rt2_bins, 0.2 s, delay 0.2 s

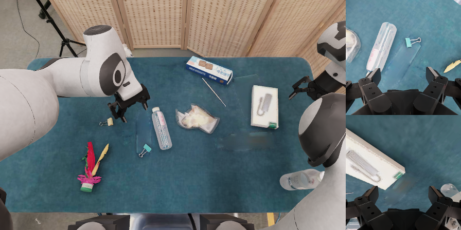R 471 -533 139, -33 35 -88, -84 -53 10, 85. L 438 90 167, -29 -13 -95, -59 81 7, 77. Camera 151 -47 873, 37 0 -93, -1 -100 0

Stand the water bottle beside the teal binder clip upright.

0 148 130 119 124 121 116 1 136 117 118 123 130 114 23
